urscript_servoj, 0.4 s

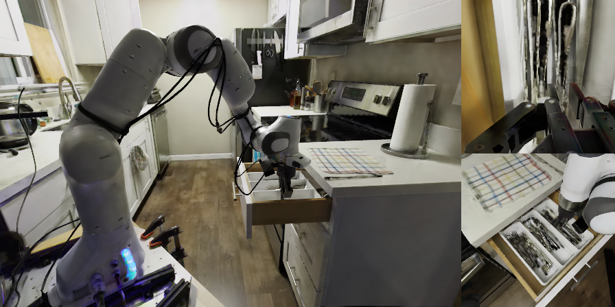R joints -11 37 -4 -111 7 149 26, 600 -167 -138, 2 1 -100, 71 70 2, 18. Camera -127 -564 367, 68 65 -35, 69 -73 -2
servoj([-0.1919, 0.6423, -0.0750, -1.9369, 0.1205, 2.5965, 0.4495])
rq_move(202)

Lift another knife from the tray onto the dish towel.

servoj([-0.2102, 0.6657, -0.0581, -1.9275, 0.1371, 2.6129, 0.4296])
rq_move(201)
